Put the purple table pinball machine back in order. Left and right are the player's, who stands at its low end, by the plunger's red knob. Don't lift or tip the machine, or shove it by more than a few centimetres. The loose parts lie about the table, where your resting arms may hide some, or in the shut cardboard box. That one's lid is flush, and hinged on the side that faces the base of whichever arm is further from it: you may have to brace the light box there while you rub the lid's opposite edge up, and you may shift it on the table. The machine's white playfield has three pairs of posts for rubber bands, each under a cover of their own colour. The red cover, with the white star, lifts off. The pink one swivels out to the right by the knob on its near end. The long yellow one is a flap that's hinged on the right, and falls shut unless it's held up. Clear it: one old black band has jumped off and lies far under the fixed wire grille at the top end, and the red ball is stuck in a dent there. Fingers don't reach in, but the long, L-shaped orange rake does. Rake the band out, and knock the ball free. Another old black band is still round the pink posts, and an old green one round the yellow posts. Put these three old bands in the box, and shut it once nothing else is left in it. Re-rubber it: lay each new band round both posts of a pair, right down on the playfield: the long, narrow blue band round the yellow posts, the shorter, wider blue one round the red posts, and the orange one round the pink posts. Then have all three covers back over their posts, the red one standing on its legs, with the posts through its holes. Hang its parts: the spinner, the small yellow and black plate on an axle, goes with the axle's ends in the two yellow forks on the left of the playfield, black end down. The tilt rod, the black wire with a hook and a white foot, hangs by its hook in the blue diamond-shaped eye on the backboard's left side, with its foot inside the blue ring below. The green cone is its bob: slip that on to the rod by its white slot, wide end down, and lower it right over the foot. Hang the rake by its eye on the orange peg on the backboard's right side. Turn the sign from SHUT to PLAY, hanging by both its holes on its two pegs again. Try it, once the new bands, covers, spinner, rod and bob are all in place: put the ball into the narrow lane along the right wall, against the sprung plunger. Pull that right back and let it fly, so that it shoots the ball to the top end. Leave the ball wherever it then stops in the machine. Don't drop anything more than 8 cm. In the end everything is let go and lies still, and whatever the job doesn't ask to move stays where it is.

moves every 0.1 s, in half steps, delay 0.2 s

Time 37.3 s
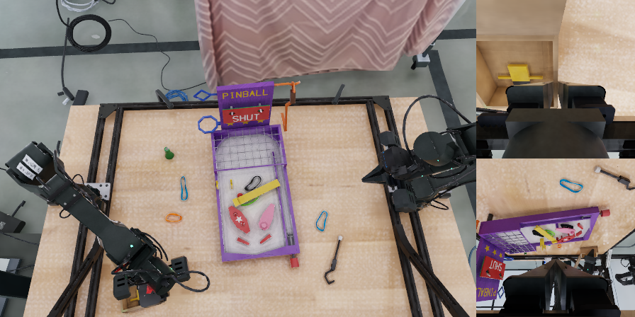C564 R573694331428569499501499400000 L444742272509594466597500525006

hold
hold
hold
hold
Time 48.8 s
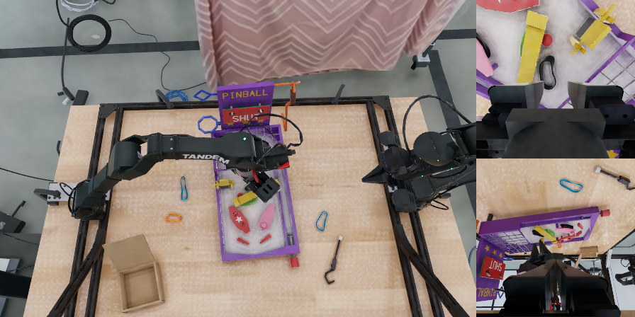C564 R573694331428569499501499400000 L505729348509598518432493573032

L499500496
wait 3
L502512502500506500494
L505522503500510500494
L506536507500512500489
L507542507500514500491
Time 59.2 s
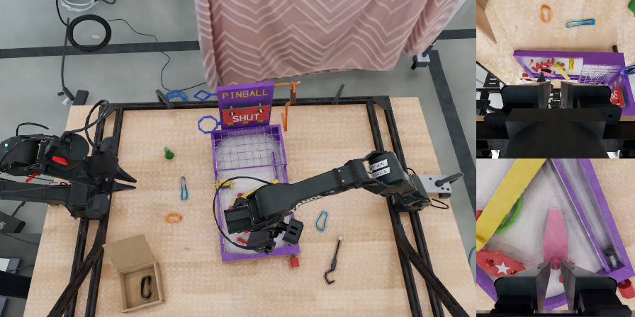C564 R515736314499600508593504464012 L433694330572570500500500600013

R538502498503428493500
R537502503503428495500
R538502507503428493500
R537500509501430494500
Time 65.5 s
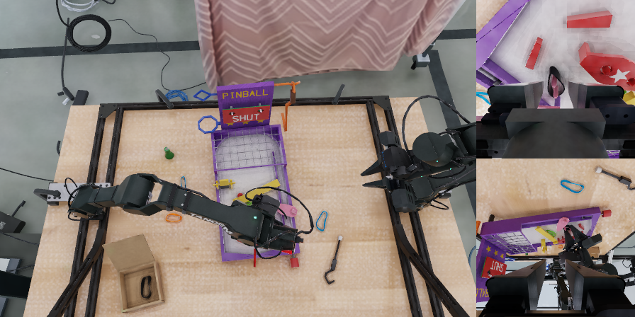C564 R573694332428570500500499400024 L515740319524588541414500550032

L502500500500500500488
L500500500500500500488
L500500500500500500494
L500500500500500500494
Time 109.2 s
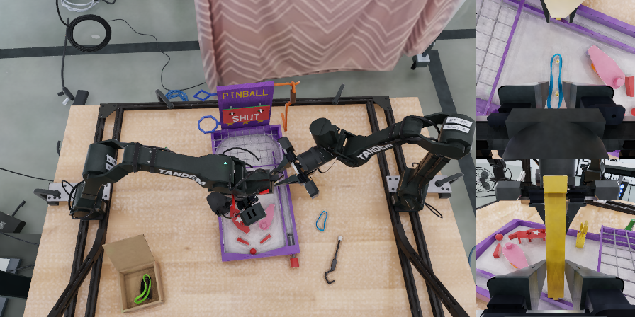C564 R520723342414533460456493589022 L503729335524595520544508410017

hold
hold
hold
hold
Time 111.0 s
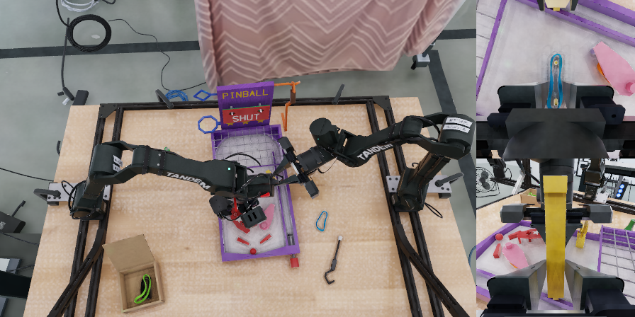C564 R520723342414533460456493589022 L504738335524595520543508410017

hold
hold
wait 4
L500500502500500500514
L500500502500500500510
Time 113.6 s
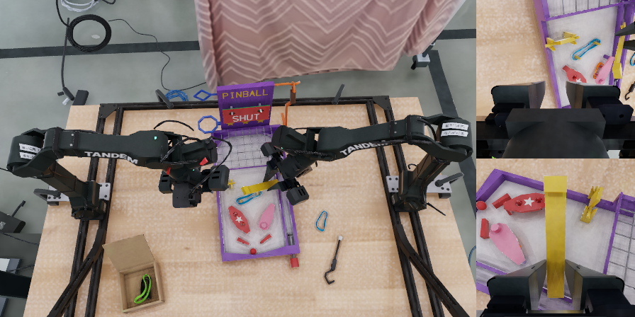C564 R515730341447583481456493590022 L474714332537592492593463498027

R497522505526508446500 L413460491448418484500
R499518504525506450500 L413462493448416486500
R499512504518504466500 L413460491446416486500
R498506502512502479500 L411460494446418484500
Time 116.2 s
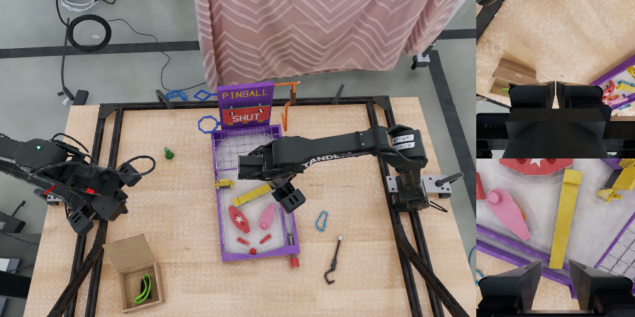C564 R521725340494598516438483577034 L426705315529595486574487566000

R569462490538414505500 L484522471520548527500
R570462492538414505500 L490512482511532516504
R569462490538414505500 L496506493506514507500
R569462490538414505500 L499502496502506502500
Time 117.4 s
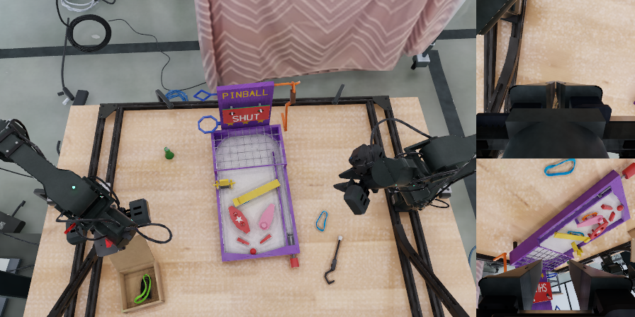C564 R561701334435574517455481413034 L422712306500600499597500525000

R541478492521452504500
R527486492513468502500
R512494498504486501500
R506498499
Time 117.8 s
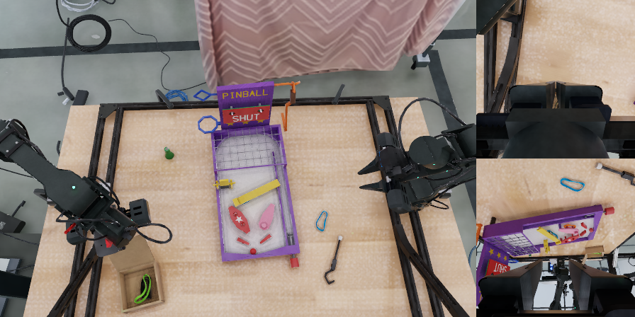C564 R572695332428570501496498400034 L422712306500600499597500525000

hold
hold
hold
hold
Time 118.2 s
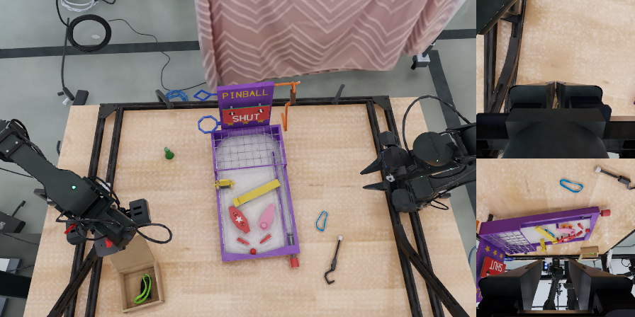C564 R573694331428569499500499400034 L422712306500600499597500525000

L499516496
L502532491
L505530483
L507516476
L513492454
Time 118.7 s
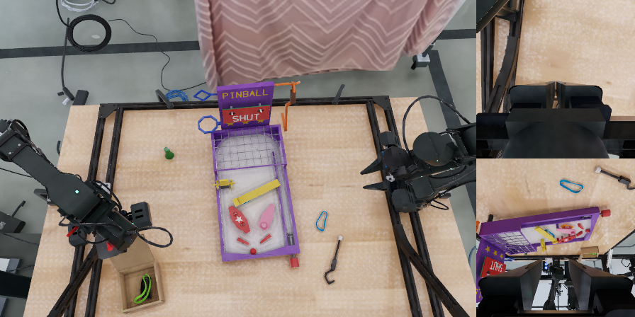C564 R573694332428569499500499400034 L422716305500600499597500525000

L517476435
L522478418
L523488414
L525504413
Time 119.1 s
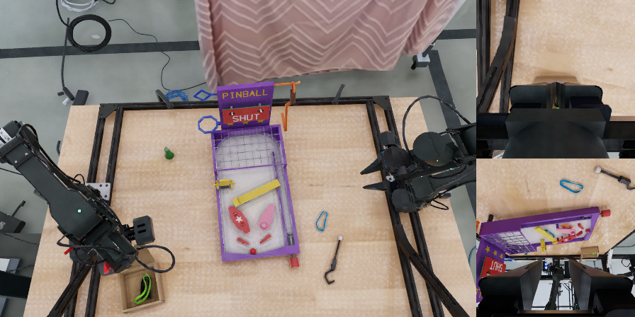C564 R573694332428569499500499400034 L425714295500600500597500525000

L524516416
L521536420
L520548427498498500500
L517562442
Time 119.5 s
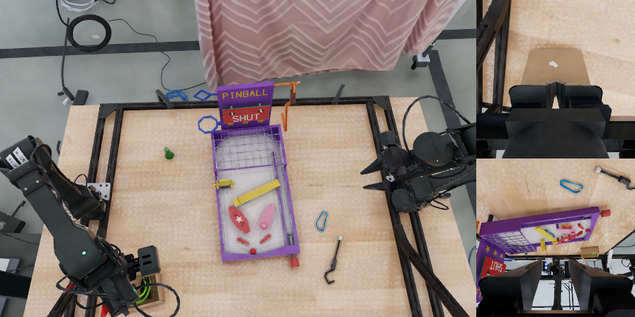C564 R573694332428569499500499400034 L430716278500600500597500525000

L514568456
L507560476
L502548489
L499536496
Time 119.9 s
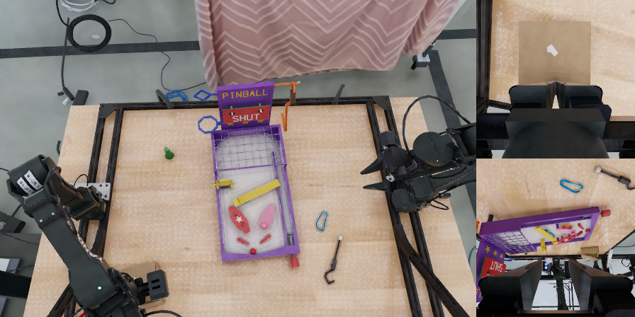C564 R573694332428569499500499400034 L433728267500600500597500525000

L500530498
L500516500
L500506500
hold
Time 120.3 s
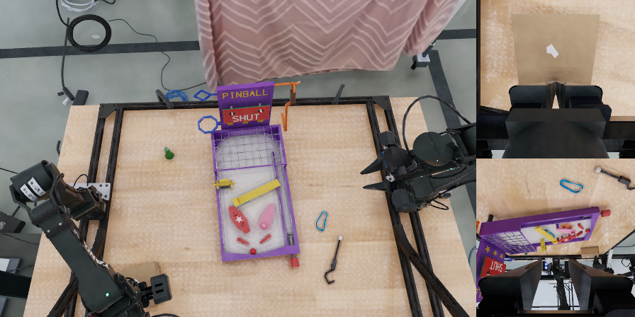C564 R573694332428569499500499400034 L433735267500600500597500525000

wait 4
L500484502500500500540
L498464502500500500540
L511448512502498500540
L523442522502496500520
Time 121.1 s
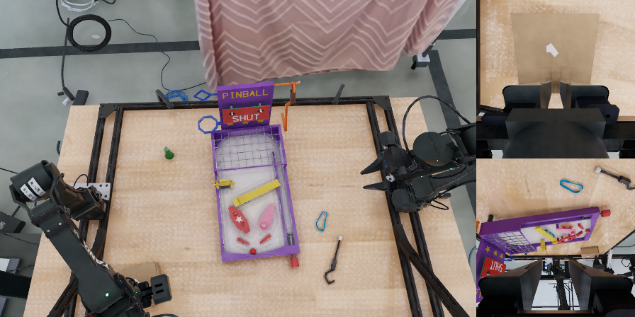C564 R573694332428569499500499400034 L433733266500600499597500525020

L549466541502492500507
L568488555502490500500
L588502572504486499500
L598504580504484499500
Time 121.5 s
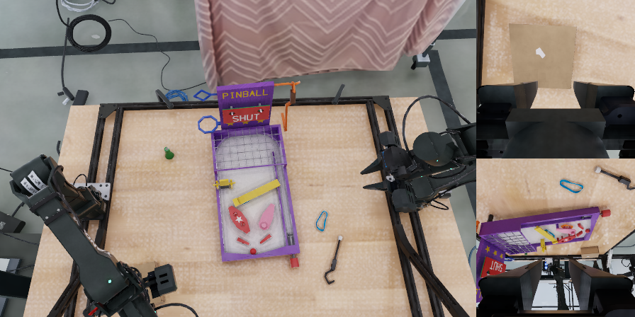C564 R573694332428569499500499400034 L440725272500600500596500530049

L603506585504484499500
L603504585504484499500
L603504583506484499500
L603504583506484499500
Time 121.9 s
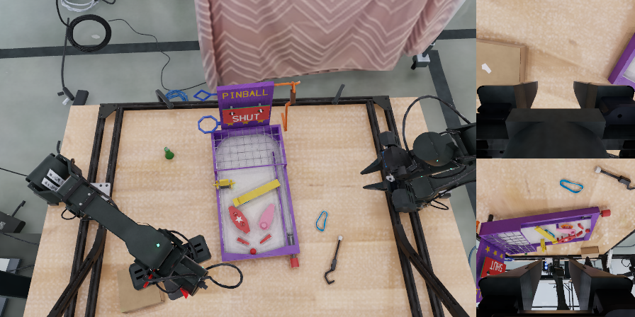C564 R573694332428569499500499400034 L459726288500600503592499540049

L603504583504484499500
L603502583504484499500
L596502579504484499500
L586502572504486499500
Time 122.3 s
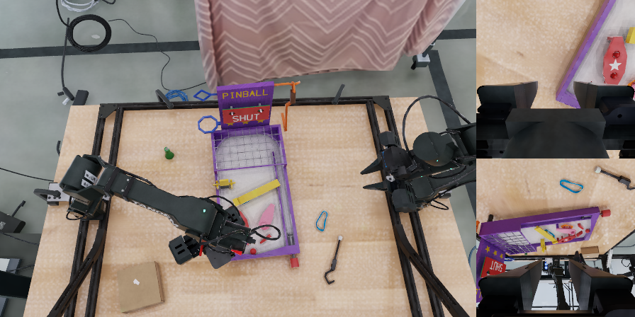C564 R573694332428569499500499400034 L480727305500600506586497550049

L561500551502492500500
L539500531502494500500
L515500511
L505500503
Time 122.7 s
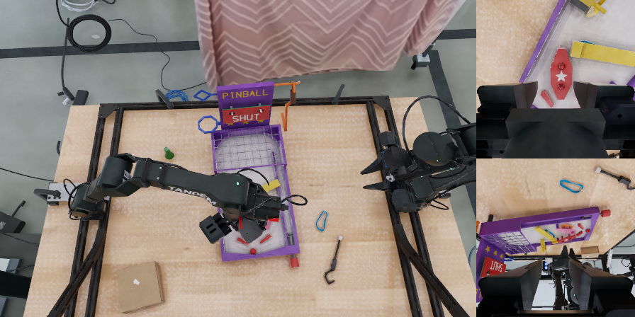C564 R573694332428569499500499400034 L495728318500600508582496557049

hold
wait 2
L500514502
L500526502
L500540502
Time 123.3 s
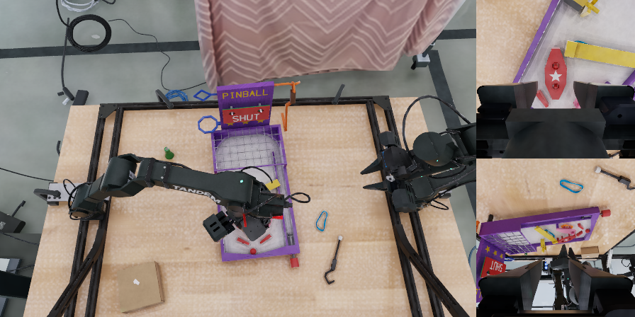C564 R573694332428569499500499400034 L497728318499600508582496558049

L500546502
L500536502
L500524502
L500510502
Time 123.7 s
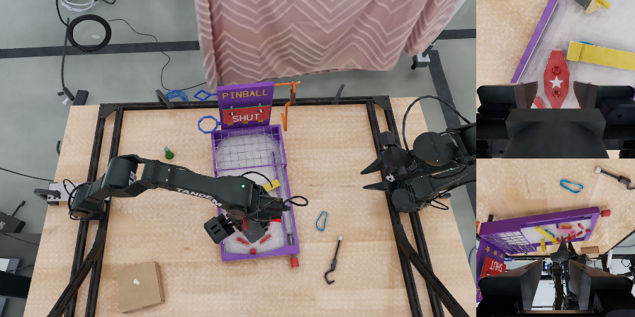C564 R573694332428569499500499400034 L497735319499600508582496558049

hold
hold
hold
L500500500500502502495
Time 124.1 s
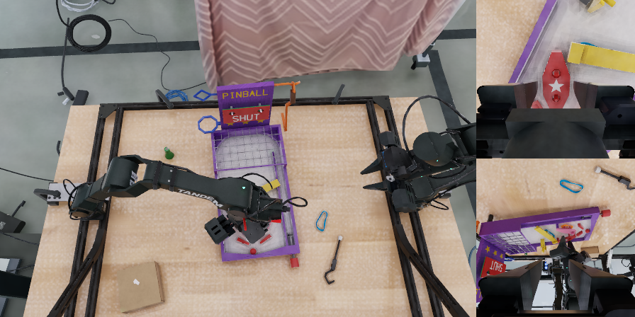C564 R573694332428569499500499400034 L497737319499600508581496558049

L500500500500502502495
L500500500500500500492
L500500500500500500492
L500500500500500500492
L500500500500500500492
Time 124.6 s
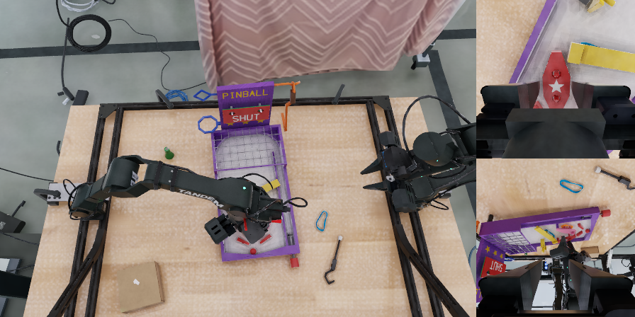C564 R573694332428569499500499400034 L497738319499600508582497557042

L500500500500500500492
L500500500500500500492
L500502500500500500495
L500500500500500500495
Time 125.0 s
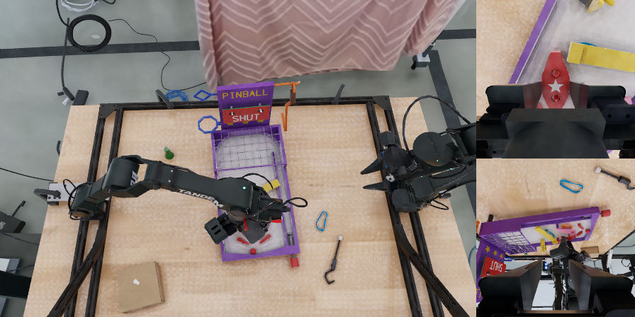C564 R573694332428569499500499400034 L497738319499600508582496557036

L500500500500500500506
hold
hold
hold
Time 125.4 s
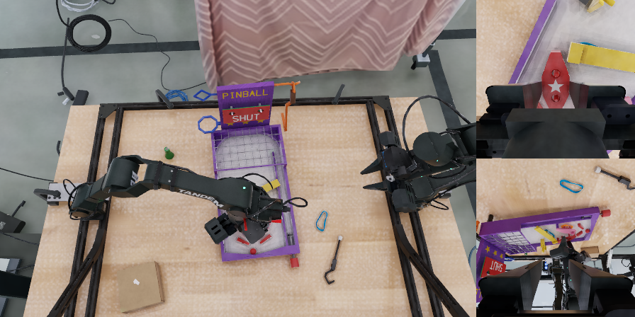C564 R573694332428569499500499400034 L497738319499600508582496557036

R493514495505490493505 L500482498
R488528492510478488505 L500466498
R478560482519454474500 L499450494
R470584475527436464500 L495442495
R468596474532426459500 L472456493
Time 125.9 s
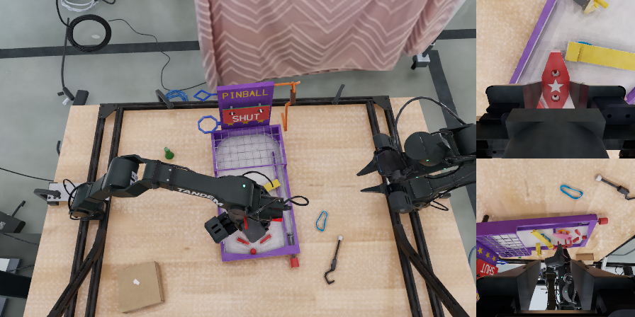C564 R571698330433574495511503401038 L497733319499600508582497557036

R467596476532426457500 L450474496
R467598476532426455500 L413482491
R467598476532424457500 L390476490
R467588480531430461500 L376474491
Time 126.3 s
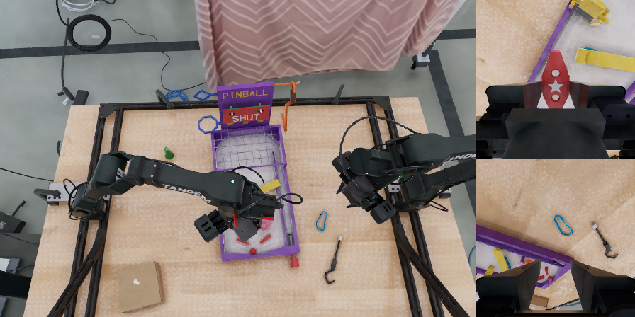C564 R565718325464592487559512420039 L489725318499600508582497557036

R470582482527436464500 L374474491
R479558488519456474500 L375474489
R486538493513472483500 L375472489
R493516497507488493500 L384474491500500502500
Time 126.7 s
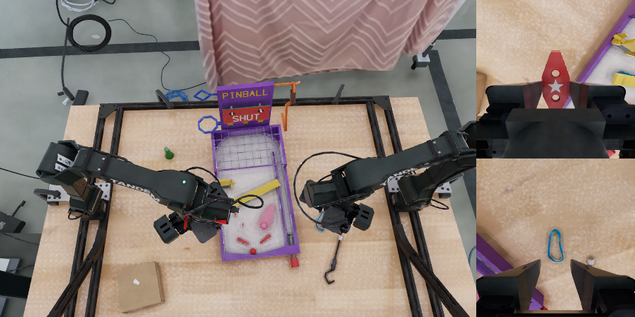C564 R559735321495600496591503458039 L465719316499600508582496557036

R498506500 L394476493
L427484494
L454490497
L479496498
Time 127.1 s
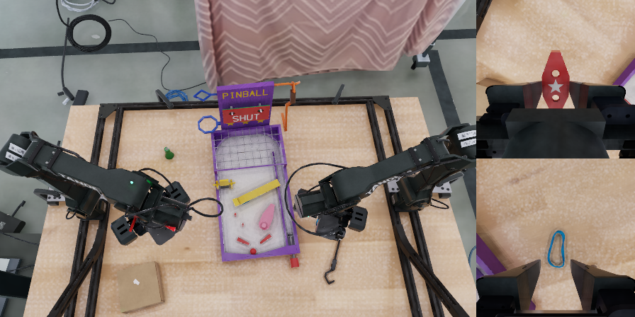C564 R557738321500600500594500467039 L443714314499600509582496557036

L492498500
hold
hold
hold
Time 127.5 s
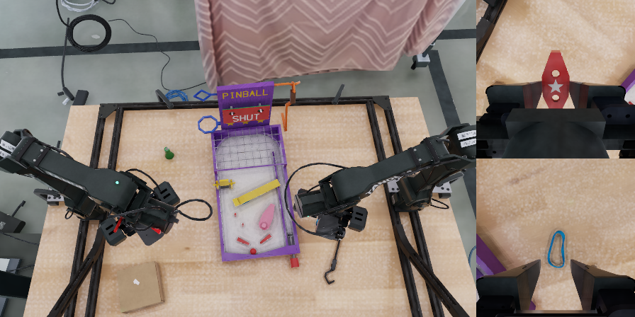C564 R557738321500600500594500467039 L439713314499600509582496557036

R502512500
R500522500498502500500
R500536500500504500500
R502542498
R500532498
R500522500
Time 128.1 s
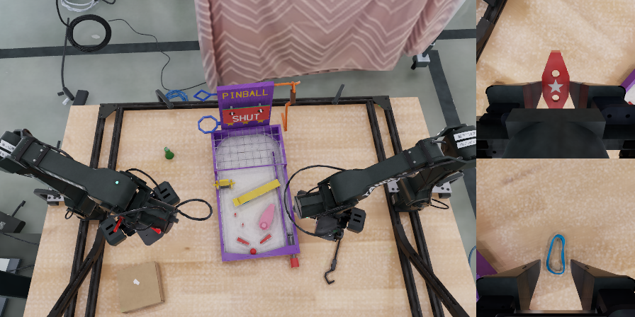C564 R558744321500600500594500465039 L439713314499600509582496557036

R500510500
hold
hold
hold
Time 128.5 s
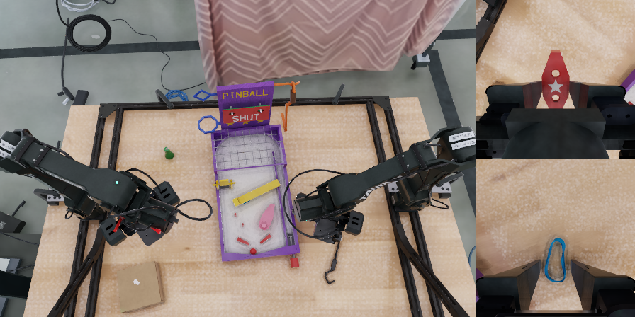C564 R558747321500600500593500464038 L439713314499600509582496557036

R500500500500502500494
R502502500498502500494
R500500500500500500488
R500500502500500500488
R500500500500500500488
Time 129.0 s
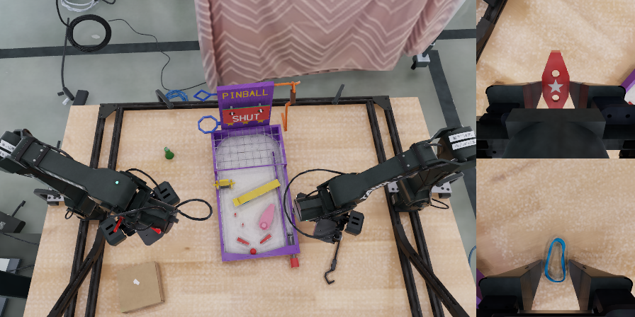C564 R558747321500600500593500464032 L439713314499600509582496557036

R502500500500500500488
R500500500500500500494
R500500500500500500494
R500500500500500500494
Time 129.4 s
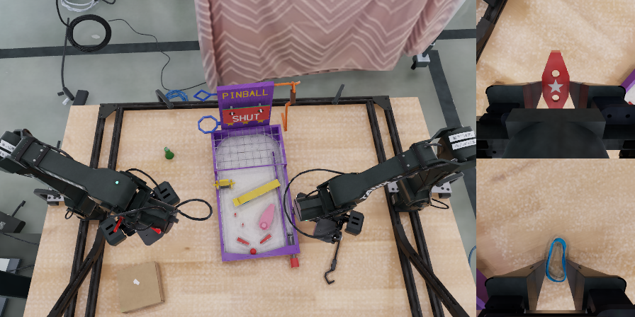C564 R558747321500600500593500464025 L439713314499600509582496557036

R500500500500500500504
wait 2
R500482500
R500464502
R487452498500496502500
R475450499500490502500
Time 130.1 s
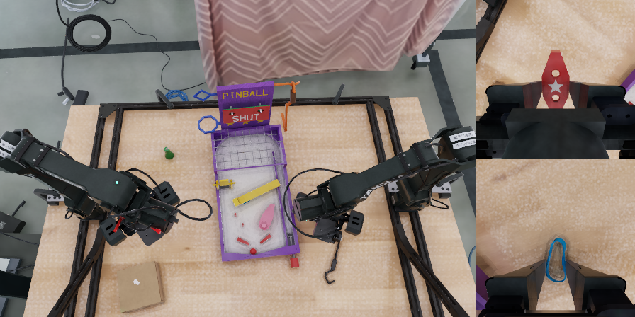C564 R557746321500600500593500464025 L439713314499600509582496557036

R440460498503474505500
R416470497507460507500
R387472496508450511500
R374468495510444510500
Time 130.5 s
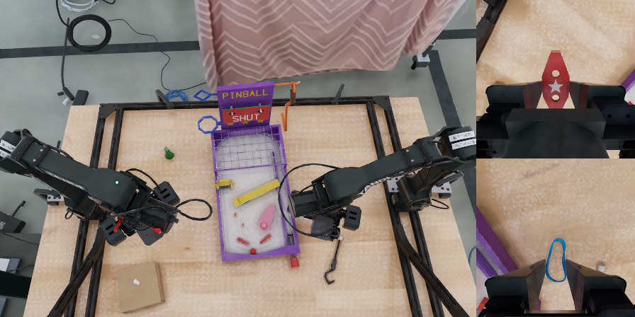C564 R550737320499600501597501475025 L439713314499600509582496557036

R368468494510440510500
R368468494510438510500
R370466494510440510500
R370464494510442510500
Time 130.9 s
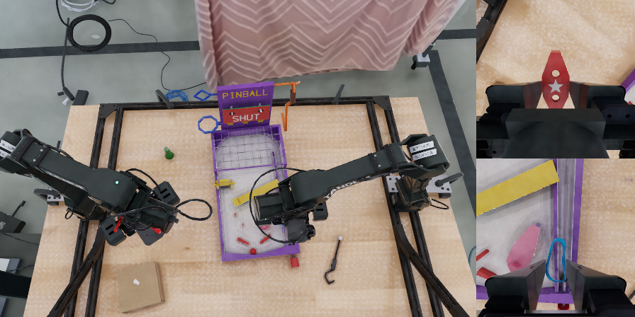C564 R525732319492599506599507515025 L439713314499600509582496557036

R391472496508452509500
R413480495506460507500
R449498498503476505500
R473514499503486504500
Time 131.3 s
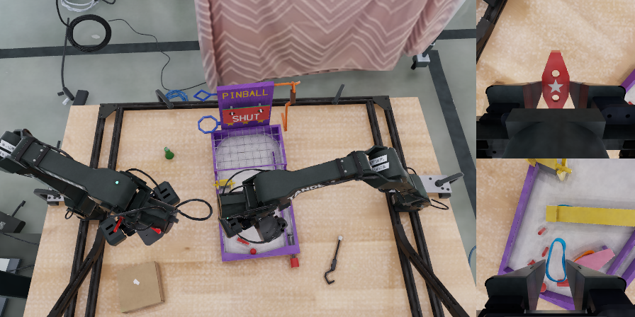C564 R502728318484599506586511550025 L439713314499600509582496557036

R490514500
R494502501
R498498498
R498496498
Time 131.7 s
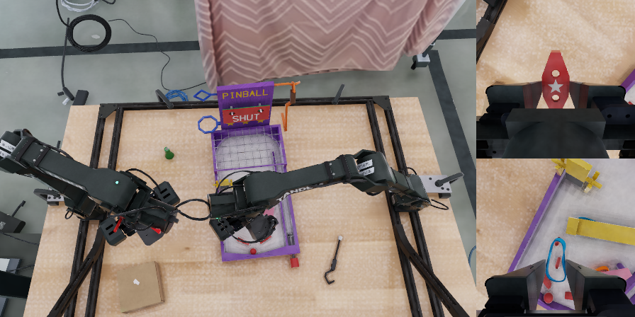C564 R497730319482598506581511558025 L439713314499600509582496557036

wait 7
R502504500509496504500
R502506500516492509500
R502510498523488512500
R502512498525488513500
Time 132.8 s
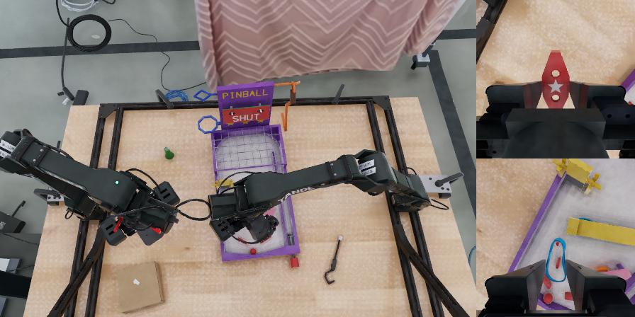C564 R497730318480598509580511559025 L439713314499600509582496557036

R499514504518492509500
R495518507509496504500
R496516509498498498500
R499512504490500492500
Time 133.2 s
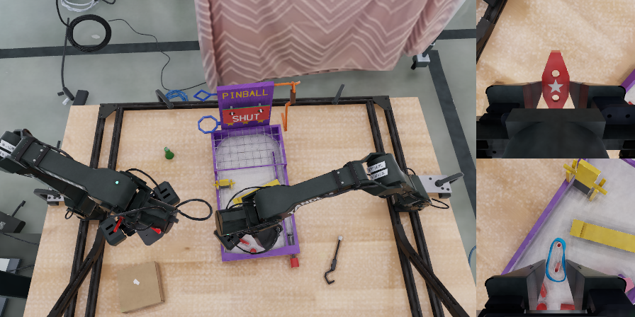C564 R497732318472594521574508566025 L439713314499600509582496557036

R500506500486500491500
R502506498483500489500
R502520498486500491500
R502532500486500491500
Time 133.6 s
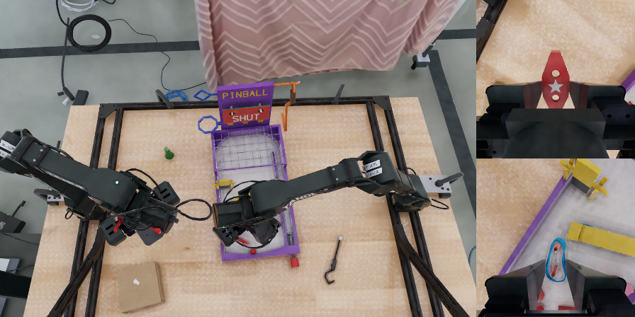C564 R496734319476596514575509566025 L439713314499600509582496557036

R500534500491500494500
R500532500495500495500
R500518500
R502508500
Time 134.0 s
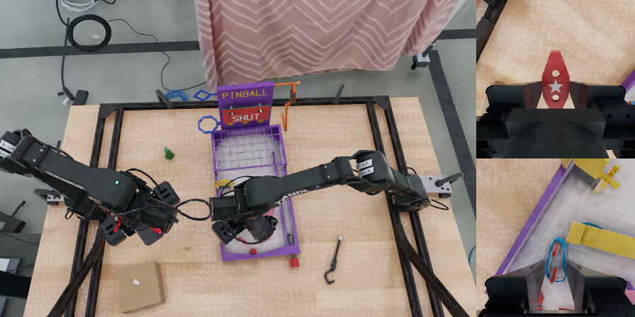C564 R497739319481598507576510565025 L439713314499600509582496557036

hold
hold
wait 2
R500500500500500500514
R500500502500500500510
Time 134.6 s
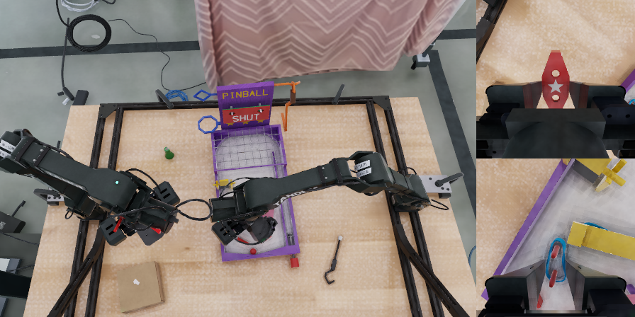C564 R496741319482598506576510565025 L439713314499600509582496557036

R500502500500500500506
hold
hold
hold
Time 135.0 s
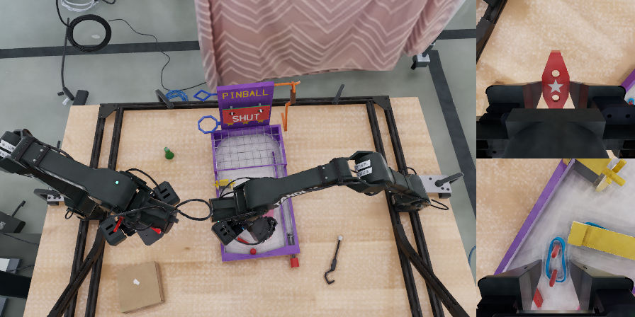C564 R496741319482598506576510565035 L439713314499600509582496557036

R502482500
R502464498
R501442494
R504428491
R525452483504512501500
R546482476506522499500
